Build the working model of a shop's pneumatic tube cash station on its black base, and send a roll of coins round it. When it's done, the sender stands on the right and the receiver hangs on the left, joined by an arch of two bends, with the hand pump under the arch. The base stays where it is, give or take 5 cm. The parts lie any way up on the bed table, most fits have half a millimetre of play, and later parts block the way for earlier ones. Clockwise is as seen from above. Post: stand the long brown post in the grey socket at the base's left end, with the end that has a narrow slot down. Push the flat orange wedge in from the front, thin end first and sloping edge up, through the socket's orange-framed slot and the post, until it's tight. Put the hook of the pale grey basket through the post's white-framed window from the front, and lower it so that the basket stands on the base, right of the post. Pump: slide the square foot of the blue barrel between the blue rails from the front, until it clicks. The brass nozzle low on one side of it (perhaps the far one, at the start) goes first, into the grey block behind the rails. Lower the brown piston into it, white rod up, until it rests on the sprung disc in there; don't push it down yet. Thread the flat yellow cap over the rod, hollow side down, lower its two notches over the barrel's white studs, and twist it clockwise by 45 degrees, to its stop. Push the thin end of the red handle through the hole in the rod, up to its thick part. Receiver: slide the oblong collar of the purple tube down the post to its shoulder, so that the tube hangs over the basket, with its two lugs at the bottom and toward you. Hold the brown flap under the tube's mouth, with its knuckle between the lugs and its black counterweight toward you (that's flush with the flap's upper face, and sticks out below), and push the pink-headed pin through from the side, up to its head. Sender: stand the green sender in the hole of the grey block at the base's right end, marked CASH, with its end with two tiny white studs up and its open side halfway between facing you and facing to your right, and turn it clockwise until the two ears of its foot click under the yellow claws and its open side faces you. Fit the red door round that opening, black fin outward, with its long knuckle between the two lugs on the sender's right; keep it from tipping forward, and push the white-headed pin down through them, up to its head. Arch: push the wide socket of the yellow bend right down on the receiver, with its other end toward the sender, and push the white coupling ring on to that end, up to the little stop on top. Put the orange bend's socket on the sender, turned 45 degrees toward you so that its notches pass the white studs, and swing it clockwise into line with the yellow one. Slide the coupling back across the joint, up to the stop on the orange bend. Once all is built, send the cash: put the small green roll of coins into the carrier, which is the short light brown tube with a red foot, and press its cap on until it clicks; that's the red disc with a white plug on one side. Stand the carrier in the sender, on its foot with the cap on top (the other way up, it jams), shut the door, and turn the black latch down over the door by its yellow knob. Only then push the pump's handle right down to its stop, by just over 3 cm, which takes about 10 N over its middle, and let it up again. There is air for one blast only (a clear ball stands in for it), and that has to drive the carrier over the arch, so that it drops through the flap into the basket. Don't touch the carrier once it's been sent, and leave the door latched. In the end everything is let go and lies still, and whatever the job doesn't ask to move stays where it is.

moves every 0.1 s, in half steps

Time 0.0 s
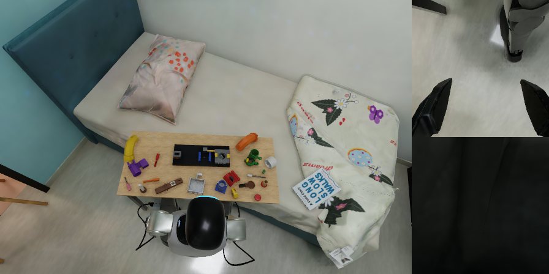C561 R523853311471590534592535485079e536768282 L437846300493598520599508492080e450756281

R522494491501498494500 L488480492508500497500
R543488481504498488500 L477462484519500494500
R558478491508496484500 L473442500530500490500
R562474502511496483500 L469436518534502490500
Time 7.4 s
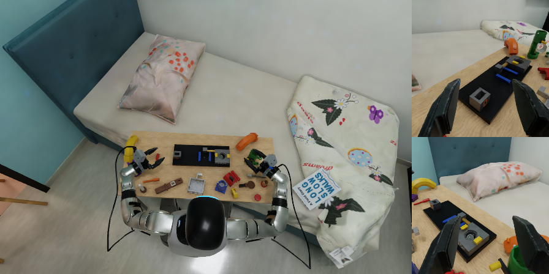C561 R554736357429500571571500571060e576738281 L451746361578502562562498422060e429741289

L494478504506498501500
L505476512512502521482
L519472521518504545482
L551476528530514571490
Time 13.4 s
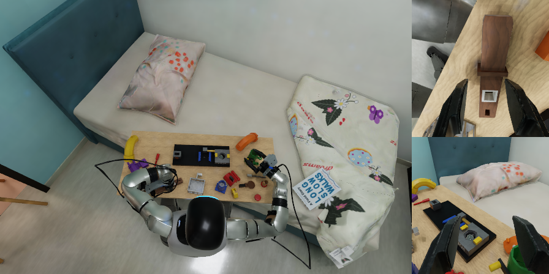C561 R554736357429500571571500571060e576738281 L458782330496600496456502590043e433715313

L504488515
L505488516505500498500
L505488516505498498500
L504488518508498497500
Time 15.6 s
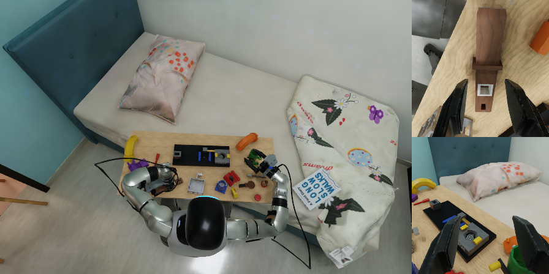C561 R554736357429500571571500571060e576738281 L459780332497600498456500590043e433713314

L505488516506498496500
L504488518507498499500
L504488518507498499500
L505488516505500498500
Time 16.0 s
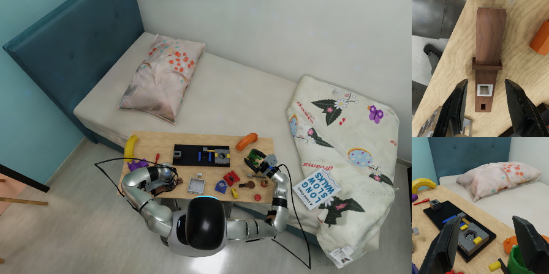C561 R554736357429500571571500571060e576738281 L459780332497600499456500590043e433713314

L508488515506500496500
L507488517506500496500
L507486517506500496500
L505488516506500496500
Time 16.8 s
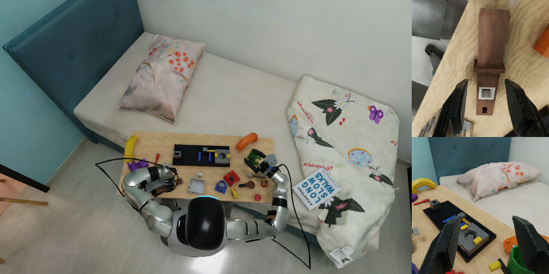C561 R554736357429500571571500571060e576738281 L459782332497600497456501590043e433714314

L504520518508500497500
L506508519508500497460e507490508
L506498519507500499460e507484508
L506492514505498498473
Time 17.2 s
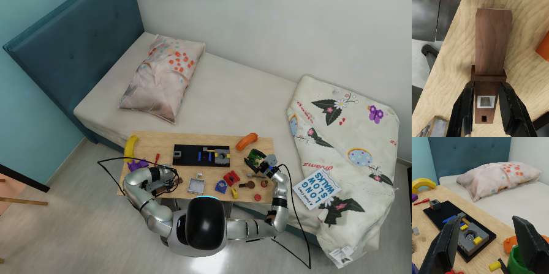C561 R554736357429500571571500571060e576738281 L459785333497600499456499590025e434714315

L505492512504498497475
L505492512504500497475
L506492514504500497475
L506492514
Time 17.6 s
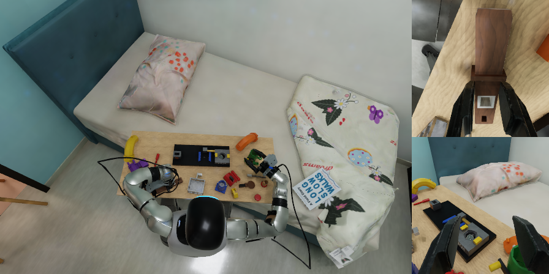C561 R554736357429500571571500571060e576738281 L459785333497600499456500590025e434714315

L505492512
L505492512
L507492513505500498490
L504492513505498498490
L504492513
L506492514
L505492512
L505492512
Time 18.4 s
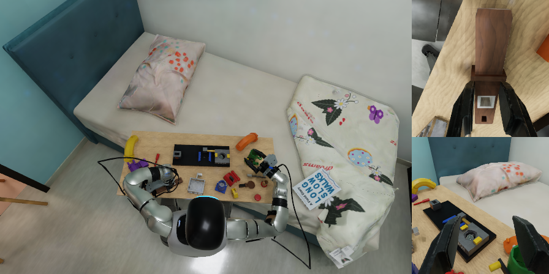C561 R554736357429500571571500571060e576738281 L459785333497600499456500590025e434714315

L507492513
L504492513
L504492513
L506492514
L505464507503500499490
L504436500500500500490
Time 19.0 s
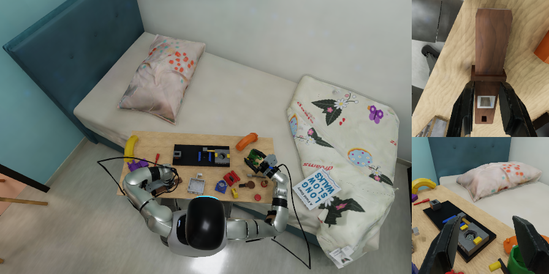C561 R554736357429500571571500571060e576738281 L458783332496600499455500590025e434712315

L538406492490498488490
L569394487484494479490
L606406466472488462490e522450513
L628420445462482450490e521464513
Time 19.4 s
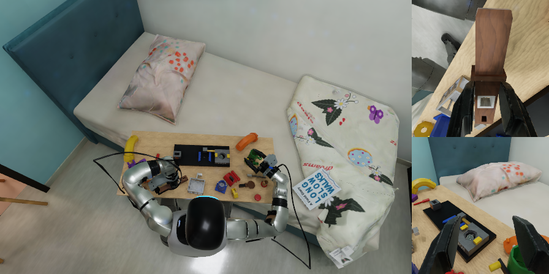C561 R554736357429500571571500571060e576738281 L469768328509599486453516587025e436705316

L642424439456476440490
L644418440454472435490
L644398458456468431490
L643384469455466428490
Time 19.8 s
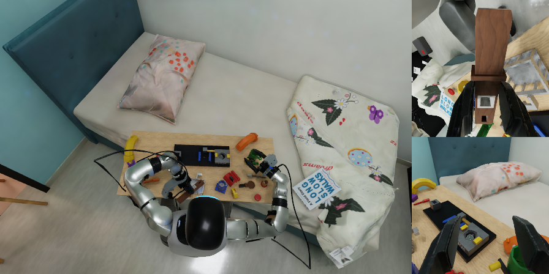C561 R554736357429500571571500571060e576738281 L492756317545581464452557567025e438703317

L632366486456464427490
L624354497454462426490
L608342520453456423490
L593334537452452422490
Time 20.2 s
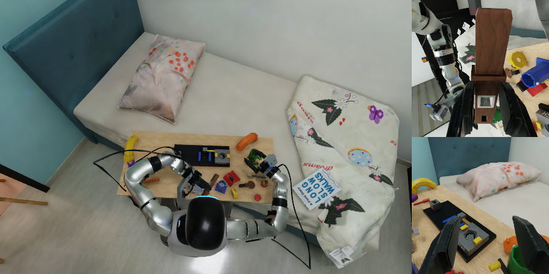C561 R554736357429500571571500571060e576738281 L511735316581544461469589534025e437703317

L568332565448446420490
L550332583446442420490
L518344607446438420490
L496352621445436421490e485530490
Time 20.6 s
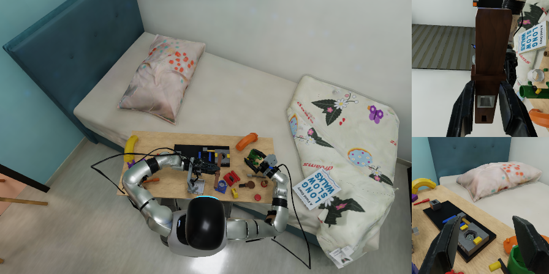C561 R554736357429500571571500571060e576738281 L518713331599494489505600495025e435707316

L465380632446434424490e482536487
L444396640446434424490
L421428637448434429490
L407454632444434432490
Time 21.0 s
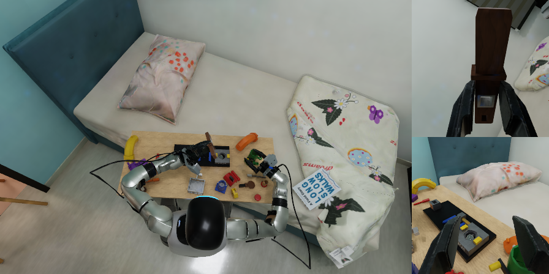C561 R554736357429500571571500571060e576738281 L508703355584461538550582472025e432714313

L396490618444436437490
L390512608445440439490
L386538589447444445490
L386554575448446447490
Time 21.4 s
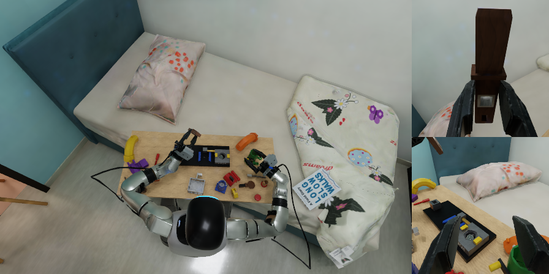C561 R554736357429500571571500571060e576738281 L490713373548463579583548472025e431720310

L393572554449448450490e496546478
L401582538451452451490e498550477
L413592517456458454490
L426594505462464456490
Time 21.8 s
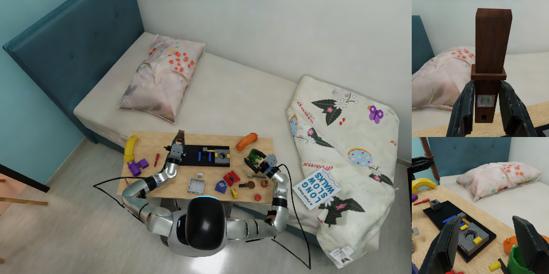C561 R554736357429500571571500571060e576738281 L473736378516489598598517487025e430730305

L447590494471472463490
L462578488482478469490
L479554492494488481490
L489538499503494490490
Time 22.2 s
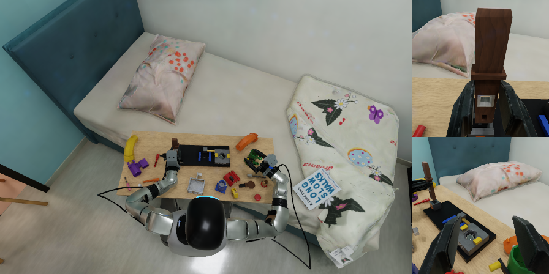C561 R554736357429500571571500571060e576738281 L467754375502504600600500498025e432737301

L495504506509498496490
L496486507510500498490
L498474508510500498490
L498474508508498497490
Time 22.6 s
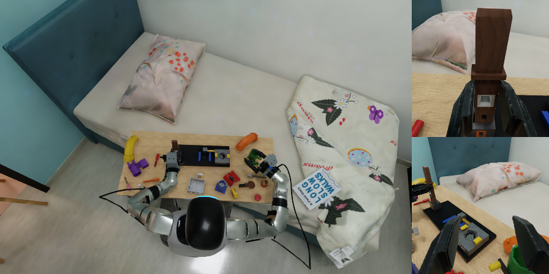C561 R554736357429500571571500571060e576738281 L467757375502503600600500498025e433739300

L498474508508498497490
L498474508508500497490
L500474509508500497490
L500474509508500497490
L498474508508498497490
L498474508508498497490
L498474508508500497490
L500474509508500497490
L500474509508500497490
L498476508508498497490
L496468509512500499490
L495460511513500500490
L495464511513500500490
L497470510511500496490
L497474510511500496490
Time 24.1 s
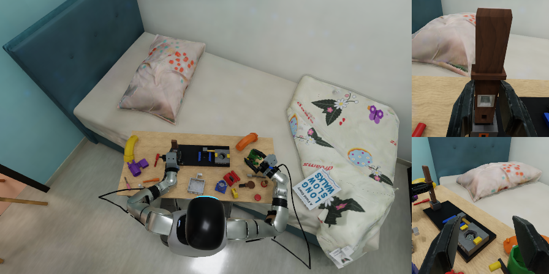C561 R554736357429500571571500571060e576738281 L467756375503501600600501497025e433739300

L498478508511498496490
L498476508510498498490
L498474508508498497490
L498474508508500497490
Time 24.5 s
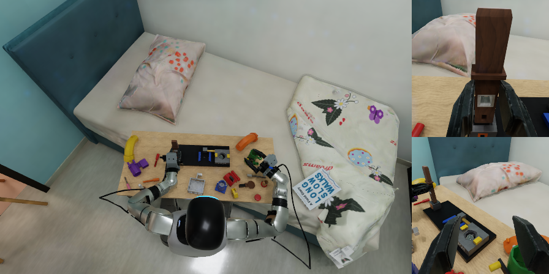C561 R554736357429500571571500571060e576738281 L467756375503501600600500497025e434740300

L498474508508500497490
L497474510508498497490
L496474509508498497490
L496474509508498497490
L498474508508500497490
L496474509508498497490
L496474509508498497490
L496474509508498497490
L496474507508498497490
L498474508508500497490
L497472510508500497490
L497472510508500497490
L495472511508498497490
L495472511508498497490
L495472511508498497490
L496472509508498497490
L496472509508498497490
L497472510508498497490
L497472510508500497490
L497472510508500497490
L497472510508498497490
L496472509508498497490
L497472510508498497490
L497472510508500497490
L497472510508500497490
L497472510508498497490
L497472510508498497490
L497472510508498497490
L497474510508498497490
L497476510508498497490
L497478510508500497490
L497480510508500497490
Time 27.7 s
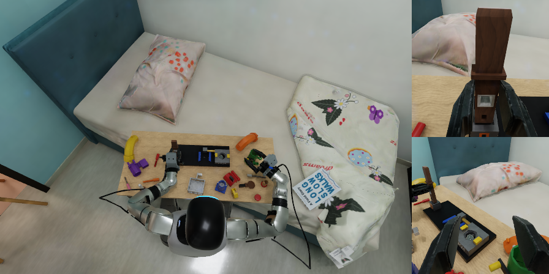C561 R554736357429500571571500571060e576738281 L466757375503501600600501497025e434740300

L498482508508498497490
L498482508508498497490
L498484508508498497490
L498484508507500499490
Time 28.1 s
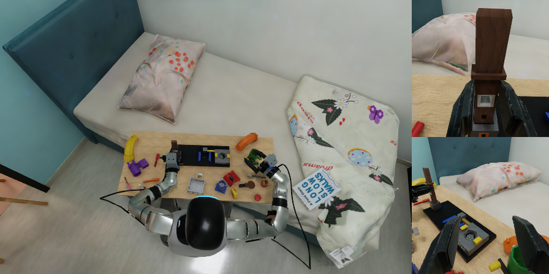C561 R554736357429500571571500571060e576738281 L466757375502500600600500498025e434740300

L498484508
L498484508
L498484508
L498484508
L498484508
L496484507
L496484507
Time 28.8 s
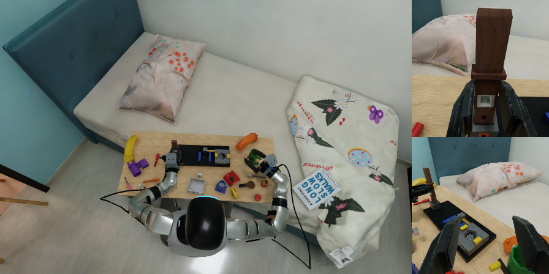C561 R554736357429500571571500571060e576738281 L467757375503500600600500497025e434740300

L497484505
L497486505
L497486505
L497486505
L497484505
L497486505
L497482505505498498490
L497476505506498496490
L497474505508498497490
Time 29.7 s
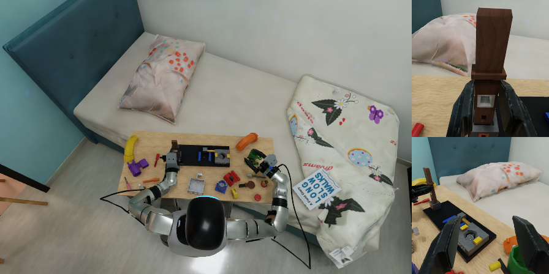C561 R554736357429500571571500571060e576738281 L467757375503500600600500497025e434740300

L497470505509498496490
L499472506508500497490
L500476504508500497490
L500480504505500498490
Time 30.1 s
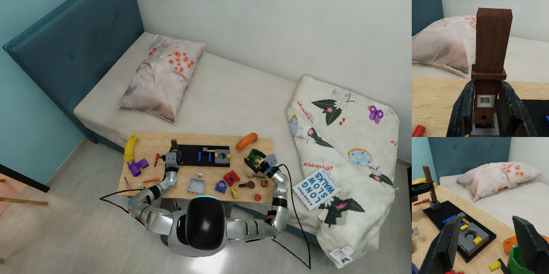C561 R554736357429500571571500571060e576738281 L466756376502499600600500498025e434740300

L501484503
L501486503
L501488503
L501488503
L501488503
L501488503504500497490
L501488503
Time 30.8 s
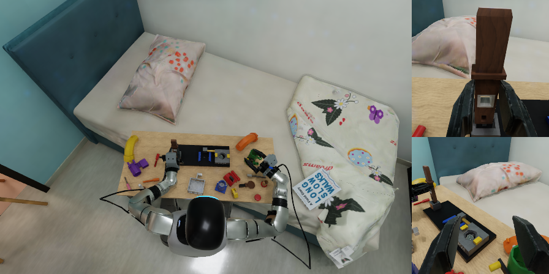C561 R554736357429500571571500571060e576738281 L466756376502499600600500498025e434740300

L501492503
L501496503
L501494503
L501492503
L502492501
